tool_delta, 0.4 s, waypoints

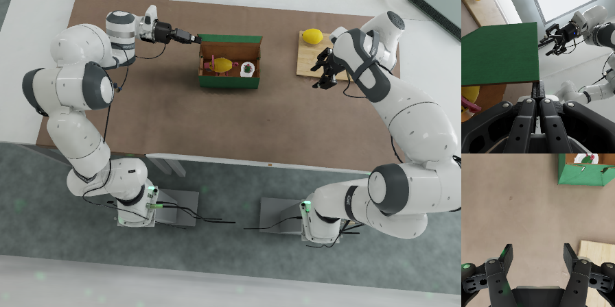R 327 973 562, -40 92 0, -1 -1 100, 68. L -115 953 711, 98 6 -20, -3 -91 -41, 3. Camera 1182, 1 97 26, 100 -1 0

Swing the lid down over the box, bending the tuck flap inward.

R500500500500500500499 L459481502510500544497
